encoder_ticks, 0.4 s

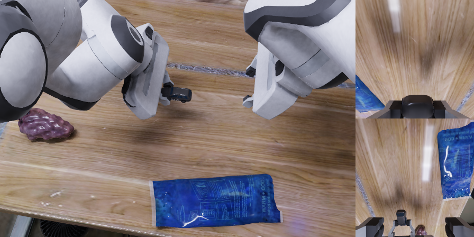R joints 9 13 3 -123 42 134 117, 549 -63 219, -1 50 -86, -100 0 1, 65. L joints 10 30 -18 -117 -44 142 -15, 587 113 113, 3 -57 -82, 100 2 2, 29. Camera -14 -14 884, 57 10 -82, 17 -99 0
2153,2198,2087,649,2528,3577,3381,65,2157,2388,1843,718,1543,3666,1882,29

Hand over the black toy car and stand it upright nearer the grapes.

2126,2099,2067,555,2520,3550,3346,64,2183,2562,1891,909,1607,3596,1912,0
